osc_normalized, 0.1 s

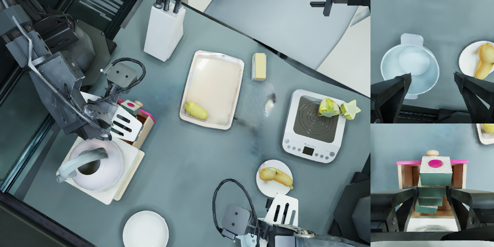R 96 -221 122, -25 -2 -97, -2 100 -2, 37. L 151 198 112, -1 0 -100, -98 -19 1, 61. Camera 135 -18 766, -16 -9 -98, -48 87 -1

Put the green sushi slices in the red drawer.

[0.020, 0.003, -0.023, 0.002, -0.021, -0.006, 0.05, 0.000, 0.000, 0.000, 0.000, 0.000, 0.000, -0.99]
